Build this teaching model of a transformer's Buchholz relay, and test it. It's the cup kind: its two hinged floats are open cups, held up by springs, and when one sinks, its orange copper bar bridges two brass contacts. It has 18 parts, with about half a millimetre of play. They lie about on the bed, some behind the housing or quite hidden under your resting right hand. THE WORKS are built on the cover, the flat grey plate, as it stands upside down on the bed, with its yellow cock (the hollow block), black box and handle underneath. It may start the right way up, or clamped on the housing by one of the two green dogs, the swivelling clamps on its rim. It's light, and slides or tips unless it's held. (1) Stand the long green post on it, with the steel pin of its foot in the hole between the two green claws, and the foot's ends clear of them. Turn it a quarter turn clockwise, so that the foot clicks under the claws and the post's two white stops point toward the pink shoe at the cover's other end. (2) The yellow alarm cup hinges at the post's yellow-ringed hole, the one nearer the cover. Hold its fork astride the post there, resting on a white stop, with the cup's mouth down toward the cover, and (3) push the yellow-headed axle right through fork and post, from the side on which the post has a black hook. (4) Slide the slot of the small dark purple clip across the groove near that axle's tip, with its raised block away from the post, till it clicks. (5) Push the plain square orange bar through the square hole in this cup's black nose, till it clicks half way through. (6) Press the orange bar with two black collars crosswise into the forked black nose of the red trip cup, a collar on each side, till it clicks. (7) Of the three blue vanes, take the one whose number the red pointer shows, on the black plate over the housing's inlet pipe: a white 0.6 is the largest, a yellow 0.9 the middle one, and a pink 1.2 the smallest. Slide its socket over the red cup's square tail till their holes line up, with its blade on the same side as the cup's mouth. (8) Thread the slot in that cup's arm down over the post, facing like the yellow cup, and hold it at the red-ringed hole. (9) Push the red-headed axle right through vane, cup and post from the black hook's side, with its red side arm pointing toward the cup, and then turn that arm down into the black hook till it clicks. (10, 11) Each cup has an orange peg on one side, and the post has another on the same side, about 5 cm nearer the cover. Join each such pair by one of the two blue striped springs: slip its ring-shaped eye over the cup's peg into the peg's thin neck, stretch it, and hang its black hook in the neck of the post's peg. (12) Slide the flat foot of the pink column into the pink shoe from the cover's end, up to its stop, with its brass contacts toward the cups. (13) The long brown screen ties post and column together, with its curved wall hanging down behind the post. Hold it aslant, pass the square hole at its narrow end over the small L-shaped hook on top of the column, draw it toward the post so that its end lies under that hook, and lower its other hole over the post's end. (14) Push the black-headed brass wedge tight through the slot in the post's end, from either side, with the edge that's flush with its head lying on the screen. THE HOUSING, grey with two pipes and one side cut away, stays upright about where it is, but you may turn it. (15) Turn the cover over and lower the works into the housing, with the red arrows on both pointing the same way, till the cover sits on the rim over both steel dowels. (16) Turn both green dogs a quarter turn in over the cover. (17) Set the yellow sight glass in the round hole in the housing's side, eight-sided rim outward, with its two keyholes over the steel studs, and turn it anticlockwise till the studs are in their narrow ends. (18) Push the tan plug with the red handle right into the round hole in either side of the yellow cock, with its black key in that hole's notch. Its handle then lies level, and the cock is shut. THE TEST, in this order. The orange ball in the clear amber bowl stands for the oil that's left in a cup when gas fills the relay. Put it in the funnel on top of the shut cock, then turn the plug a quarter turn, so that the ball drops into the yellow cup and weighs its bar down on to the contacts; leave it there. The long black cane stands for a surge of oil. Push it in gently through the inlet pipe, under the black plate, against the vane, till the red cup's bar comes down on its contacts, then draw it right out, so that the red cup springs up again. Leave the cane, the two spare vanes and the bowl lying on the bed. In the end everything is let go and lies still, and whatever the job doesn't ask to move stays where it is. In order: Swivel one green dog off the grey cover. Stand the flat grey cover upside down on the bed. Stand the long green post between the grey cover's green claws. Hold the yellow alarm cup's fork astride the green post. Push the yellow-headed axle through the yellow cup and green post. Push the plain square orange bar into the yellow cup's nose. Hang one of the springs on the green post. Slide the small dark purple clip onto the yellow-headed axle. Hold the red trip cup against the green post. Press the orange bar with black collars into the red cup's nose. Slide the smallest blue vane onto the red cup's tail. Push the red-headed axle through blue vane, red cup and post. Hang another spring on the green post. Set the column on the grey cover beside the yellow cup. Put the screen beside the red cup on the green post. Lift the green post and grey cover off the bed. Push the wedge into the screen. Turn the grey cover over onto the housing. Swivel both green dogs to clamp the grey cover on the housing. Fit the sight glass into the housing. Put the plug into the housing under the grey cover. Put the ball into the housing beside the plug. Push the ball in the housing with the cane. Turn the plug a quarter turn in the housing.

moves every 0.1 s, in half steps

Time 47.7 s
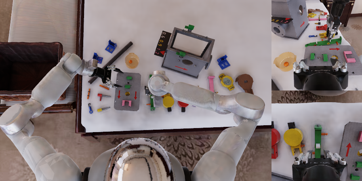C572 R530814345500599517400500499036e610718297 L489800360576565498496502400077e393726287

hold
hold
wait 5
R500516502
R501528504
R500534502
